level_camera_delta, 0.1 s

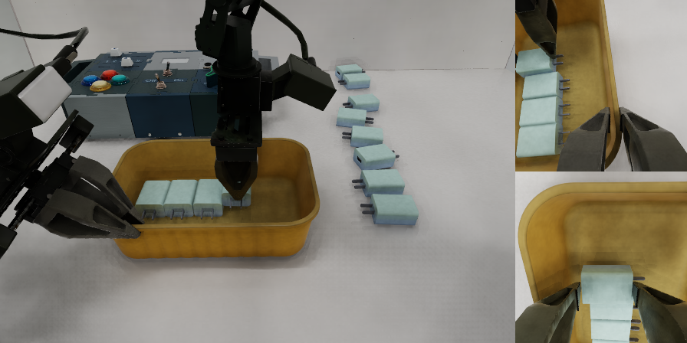R -29 265 348, -4 100 3, 0 3 -100, 47. L -131 252 246, 73 69 2, -10 13 -99, 7. Camera 310, -1 60 80, 100 2 0

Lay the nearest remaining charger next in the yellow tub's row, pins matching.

R507510495498499497490 L500500500500500500493
